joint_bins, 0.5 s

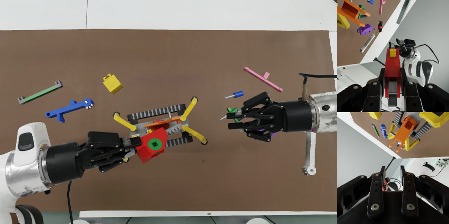R joints -8 -5 7 -125 68 97 25, 490 -171 290, -6 92 -40, -80 -28 -54, 31. L joints -4 -29 -17 -142 -94 118 -11, 433 73 356, 21 -94 -28, 56 -12 82, 25. Camera 462 0 748, 11 0 -99, 0 -100 0

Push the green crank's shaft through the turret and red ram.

121 156 121 154 101 115 134 90 133 132 130 134 146 122 156 0
